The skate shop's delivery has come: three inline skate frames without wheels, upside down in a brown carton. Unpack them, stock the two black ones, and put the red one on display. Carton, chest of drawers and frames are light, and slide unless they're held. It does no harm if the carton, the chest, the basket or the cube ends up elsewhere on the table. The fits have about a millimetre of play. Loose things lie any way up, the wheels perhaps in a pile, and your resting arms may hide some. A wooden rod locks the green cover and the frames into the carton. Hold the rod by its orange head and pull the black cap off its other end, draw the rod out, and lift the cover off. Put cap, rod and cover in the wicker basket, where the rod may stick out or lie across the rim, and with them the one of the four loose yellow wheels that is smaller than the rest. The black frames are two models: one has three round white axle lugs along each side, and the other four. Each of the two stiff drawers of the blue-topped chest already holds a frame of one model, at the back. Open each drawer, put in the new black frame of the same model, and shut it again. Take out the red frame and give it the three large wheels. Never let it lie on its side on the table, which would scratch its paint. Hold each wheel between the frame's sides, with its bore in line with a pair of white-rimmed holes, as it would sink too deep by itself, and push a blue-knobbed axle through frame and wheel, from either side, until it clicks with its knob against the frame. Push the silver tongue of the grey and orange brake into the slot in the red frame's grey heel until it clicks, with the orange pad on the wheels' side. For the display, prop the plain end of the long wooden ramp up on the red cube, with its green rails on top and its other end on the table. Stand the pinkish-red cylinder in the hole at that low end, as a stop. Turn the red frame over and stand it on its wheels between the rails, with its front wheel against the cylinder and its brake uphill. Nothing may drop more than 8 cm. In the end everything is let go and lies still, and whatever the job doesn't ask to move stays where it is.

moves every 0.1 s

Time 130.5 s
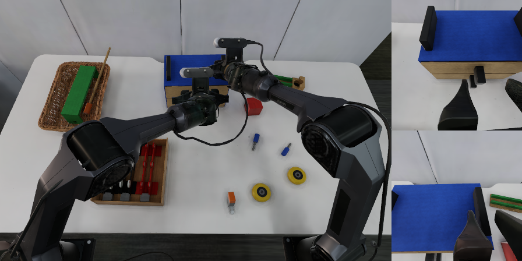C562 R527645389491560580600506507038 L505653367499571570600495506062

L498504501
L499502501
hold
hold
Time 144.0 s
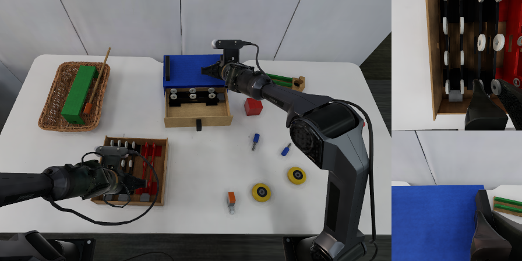C562 R527650394491559580600505507014 L450673298503598522600497500027

L503457503
L504453502
L504458502
L505462502
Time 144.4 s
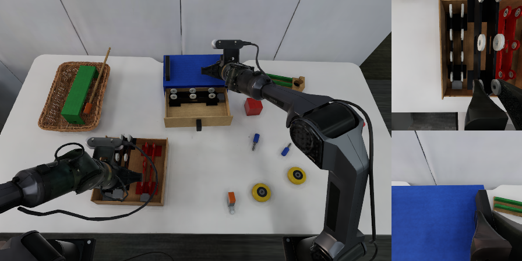C562 R527650394491559580600505507014 L450661298502598521600498501027

L510462509502507500490
L516458516503512500490
L525446527504521500490
L531437534504528500490
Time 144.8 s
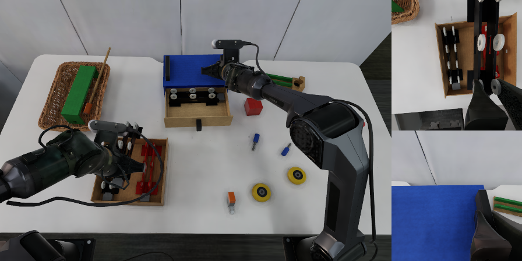C562 R527650394491559580600505507014 L454648304503597522599499487027

L539446544505536501490
L543462550505541503490
L548479556505547504490
L551487560506550504490
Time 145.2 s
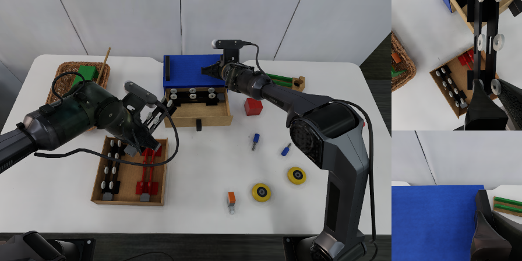C562 R527650394491559580600505507014 L469637322510597522583504444027

L553491562507552503490
L554492562507552503490
L553499560507550502490
L551506557507549502490
